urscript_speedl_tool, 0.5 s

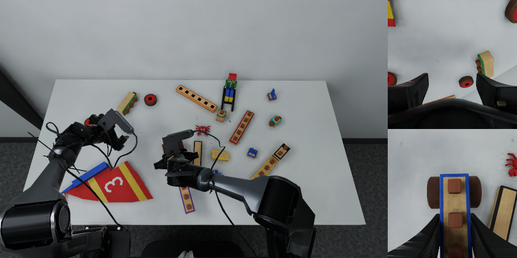R -56 812 277, -10 86 49, 96 -4 27, 31. L -256 772 356, 22 84 49, -69 -22 69, 72. Camera 884, 1 91 42, 100 -1 0

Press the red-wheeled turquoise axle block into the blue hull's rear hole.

speedl(in_tool([-0.002, 0.003, 0.001, 0.00, 0.00, 0.00]), a=5) # right
rq_move(214) # right
speedl(in_tool([0.000, 0.000, 0.000, 0.00, 0.00, 0.00]), a=5) # left
rq_move(69) # left
